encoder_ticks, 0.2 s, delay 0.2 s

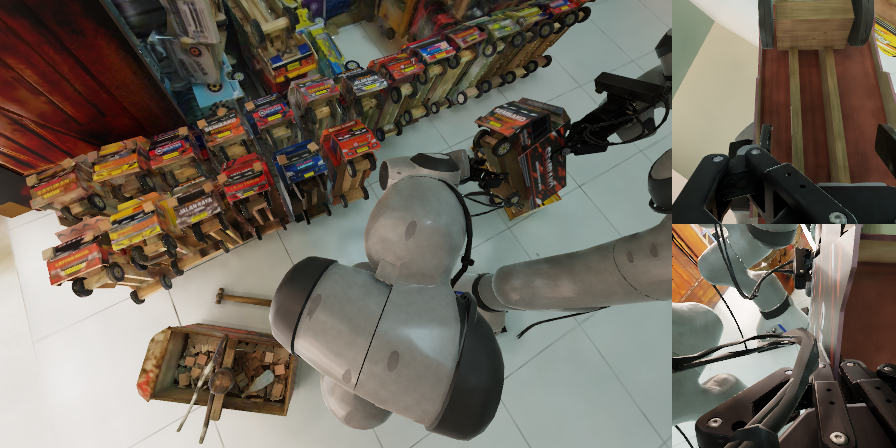R joints -11 6 -32 -111 32 50 59, 317 -303 391, -37 87 -34, 86 18 -49, 4. L joints -65 -26 35 -157 -101 133 110, 322 -182 330, 4 -98 -19, 85 14 -51, 76. Camera 47 344 931, 28 -11 -95, -16 -99 7
1923,2119,1684,790,2410,2618,2715,4,1303,1755,2442,259,903,3558,3300,76

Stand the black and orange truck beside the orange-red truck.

1923,2119,1684,791,2411,2619,2715,0,1261,1828,2432,307,830,3547,3328,76
